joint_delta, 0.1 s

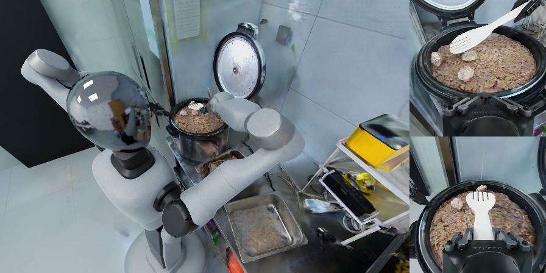R joints -112 -73 85 101 127 -22 -4, 482 160 368, 31 66 -69, 91 -42 0, 34. L joints 53 49 22 -122 -97 -14 33, 387 345 289, 62 -49 -60, -63 -78 -1, 0. Camera -105 -402 1019, 50 47 -73, 68 -73 0

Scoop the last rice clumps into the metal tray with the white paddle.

R473426515401508470478466 L504499501499501503499500
